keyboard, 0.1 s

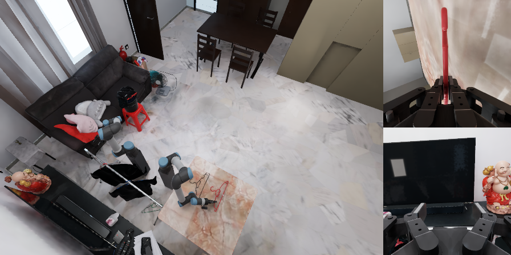R -1186 2132 1088, -48 6 -88, -88 5 48, 72. L 272 2338 429, 89 44 7, -45 87 22, 7. Camera 3115, 0 85 52, 100 0 0

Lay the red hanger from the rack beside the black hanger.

L> f1 x7
